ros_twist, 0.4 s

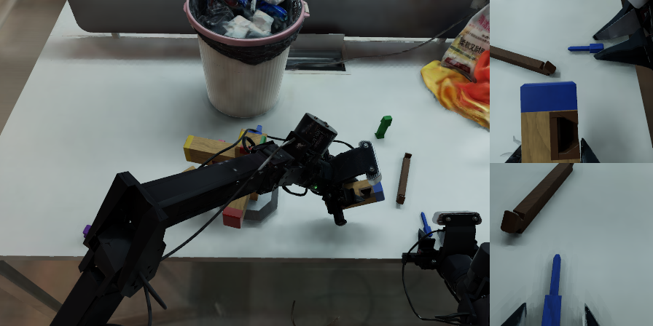R 353 -363 9, 86 5 -51, 5 -100 0, 36. L 393 -194 95, 13 -80 -59, -99 -13 -5, 32. Camera -2 12 716, 58 2 -81, 6 -100 2

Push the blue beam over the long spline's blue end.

right_twist: {linear: {x: -0.021, y: 0.002, z: 0.022}, angular: {x: 0.01, y: 0.01, z: 0.00}}
right_gripper: {position: 0.038}
left_twist: {linear: {x: 0.000, y: 0.000, z: 0.000}, angular: {x: 0.00, y: 0.00, z: 0.00}}
left_gripper: {position: 0.018}
